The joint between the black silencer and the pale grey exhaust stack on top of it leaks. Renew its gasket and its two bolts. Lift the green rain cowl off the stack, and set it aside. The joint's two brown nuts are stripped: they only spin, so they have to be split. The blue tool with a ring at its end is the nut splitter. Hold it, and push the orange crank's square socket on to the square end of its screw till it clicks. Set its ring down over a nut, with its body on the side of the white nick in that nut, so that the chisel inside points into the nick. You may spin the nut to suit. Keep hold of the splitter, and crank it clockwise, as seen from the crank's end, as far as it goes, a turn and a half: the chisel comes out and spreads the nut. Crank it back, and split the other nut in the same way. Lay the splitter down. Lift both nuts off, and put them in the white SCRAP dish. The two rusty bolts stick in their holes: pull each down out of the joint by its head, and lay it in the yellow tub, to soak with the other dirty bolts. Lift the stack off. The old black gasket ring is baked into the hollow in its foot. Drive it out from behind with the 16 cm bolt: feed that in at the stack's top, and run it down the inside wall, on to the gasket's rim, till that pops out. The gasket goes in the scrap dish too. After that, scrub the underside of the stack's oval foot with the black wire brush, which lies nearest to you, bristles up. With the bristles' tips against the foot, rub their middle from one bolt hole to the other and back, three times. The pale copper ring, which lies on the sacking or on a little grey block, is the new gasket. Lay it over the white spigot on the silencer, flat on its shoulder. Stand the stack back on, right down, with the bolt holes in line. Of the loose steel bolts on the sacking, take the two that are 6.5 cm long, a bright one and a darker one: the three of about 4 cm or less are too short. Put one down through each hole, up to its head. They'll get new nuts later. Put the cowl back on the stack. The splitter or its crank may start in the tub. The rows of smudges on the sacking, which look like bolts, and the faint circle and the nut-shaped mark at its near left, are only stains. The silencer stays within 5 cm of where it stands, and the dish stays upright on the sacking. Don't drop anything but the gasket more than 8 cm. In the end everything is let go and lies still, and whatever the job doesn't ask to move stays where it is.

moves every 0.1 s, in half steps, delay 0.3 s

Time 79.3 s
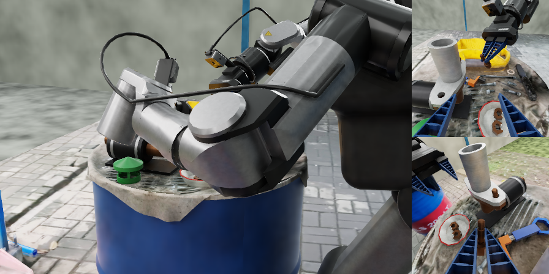C517 R500574548438561450449517584011e601512596 L480565512527533590596502471067e507545399

R505508618540494455490 L474482521496504498500
R506536612540490455490 L489494508
R505554609539486456490 L496498505
R507578597536484457490
R505590587532482460490
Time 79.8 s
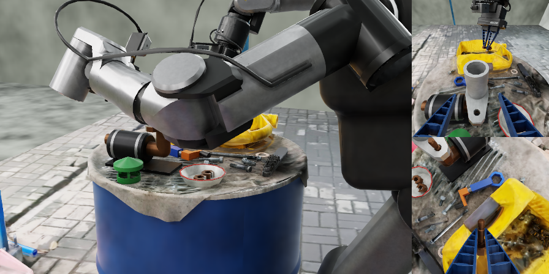C517 R504576580475595480449505586011e585503592 L470558518534537586593500463067e495537415

R506592561523486471490
R505586540516492481490 Le496488494
R507566519509496491490 Le496486494
R505548504 L496502498
R504528502
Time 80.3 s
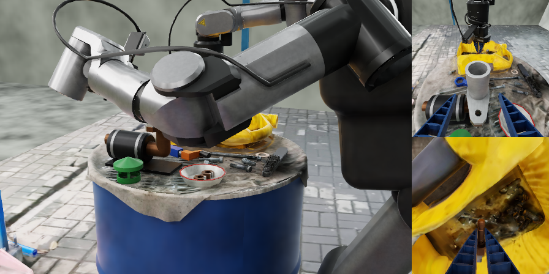C517 R505597600505600504438500578011e563511582 L471557519535536586593500463067e495536416

R504520500
R504510502
R504506502
R502502501
R502502501
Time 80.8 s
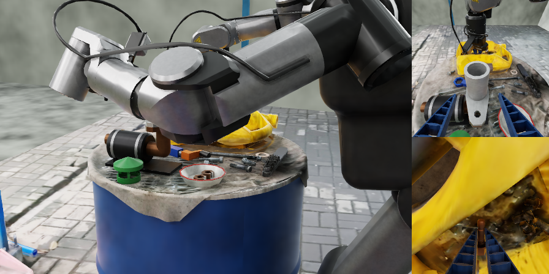C517 R505604600506600505438500578011e560516579 L471558518535537586593500463067e494535416

R503502504
R504502502
hold
hold
R503502504
R503502504
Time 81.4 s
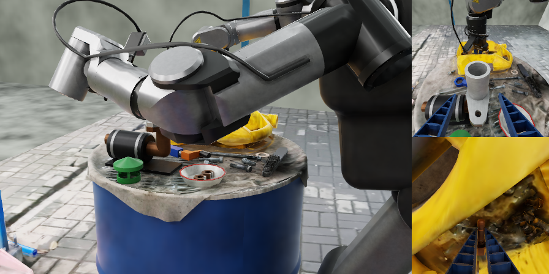C517 R505604600506600505438500578011e560516579 L470558518534537586593500463067e494535416

hold
hold
hold
R500502500500500500517
R500500500500500500517
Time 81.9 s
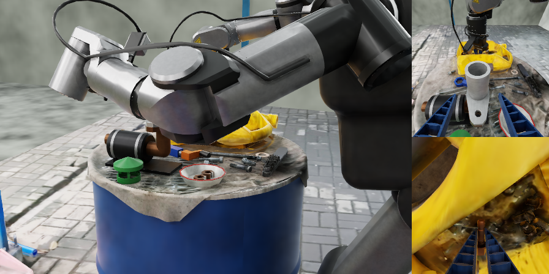C517 R505604601506600505438500578011e560516579 L470558518534537586593500463067e494535416

R500500500500500500513
hold
hold
hold
hold
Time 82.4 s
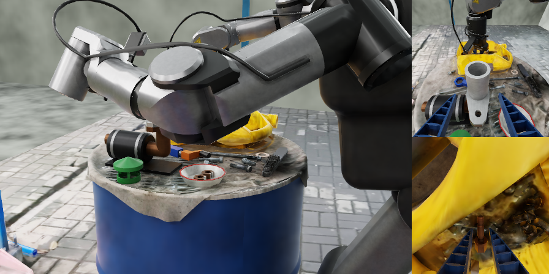C517 R505605601506600505438500578026e560516579 L470558518534537586593500463067e494535416

R500488500
R500476500
R499444497498502504506
R498418495498502508506
R488404479497502534500
R481404457495504557500
R481416429488506563500e642444559
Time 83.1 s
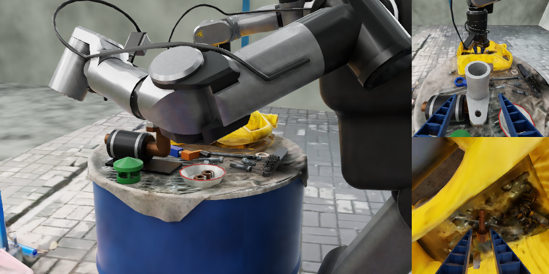C517 R506595601505600505439499579031e567511583 L470558518534537586593500463067e494535416

R480434408481506562500e622464537
R474460392477506558500
R472476387472506553500
R472492378467508551500
R476504393470510543500
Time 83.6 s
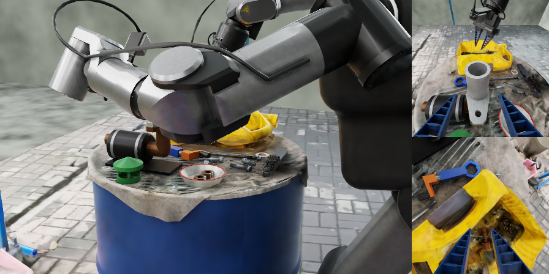C517 R497576582451587495453479586032e592501594 L470558518534537586593500463067e494535416

R491510422478504527500
R492516429478502523500e514572502
R490514442481504522500e515580501
R487522421470510530500
R484526422468512534500
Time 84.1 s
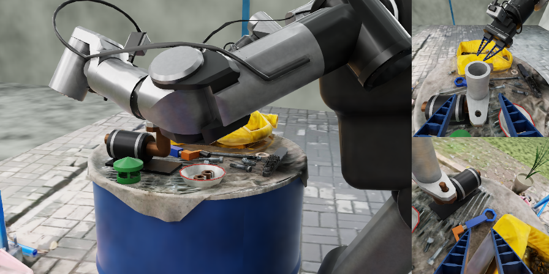C517 R490574559423561482466484593032e601511595 L470558518534537586593500463067e494535416

R488532423466512530500e546684440
R497530454476508517500e542636440
R500520478484508510500
R499508493493504505500
R502502496
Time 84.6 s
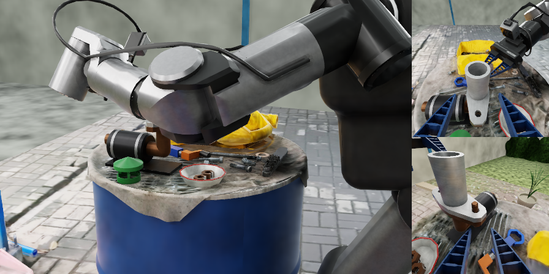C517 R486579542409535477475498597032e607540589 L470558518534537586593500463067e494535416

hold
hold
hold
hold
hold
